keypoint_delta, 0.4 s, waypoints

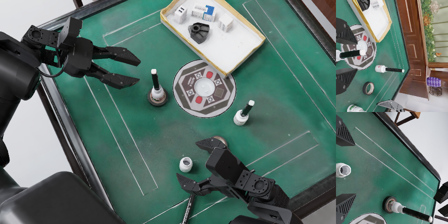R 52 859 160, -60 70 38, 53 1 85, 88. L -86 788 376, 88 47 -3, -3 0 -100, 46. Camera 968, 0 95 32, 100 0 0

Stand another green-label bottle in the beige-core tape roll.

R500526502519501528479500468 L500500500500501504500500495
